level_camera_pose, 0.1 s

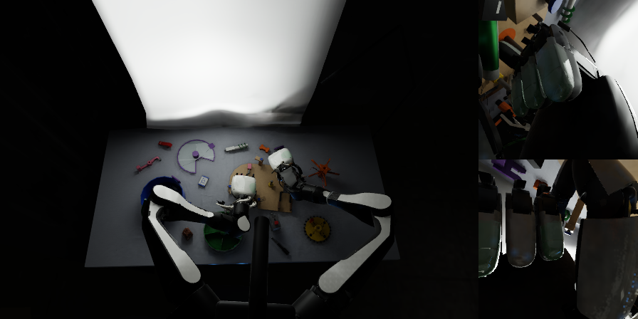R 168 1194 496, -40 91 -5, 21 4 -98, 0, tips 44 82 60, 46 62 67, 19 76 -1, 32 72 -13, 47 73 -29. L 34 1180 403, 36 91 22, -2 -23 97, 15, tips 16 -91 64, 20 -52 70, 9 -76 -4, 27 -74 -14, 44 -77 -30. Camera 1209, 0 91 42, 100 0 0
R542798374460591495521504402000t500500500i500500500m500500500r500500500l500500500 L509795351536591522498477597015t500500500i500500500m500500500r500500500l500500500

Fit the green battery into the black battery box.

R542801371459591492521501402000 L505795351533592523497476597000
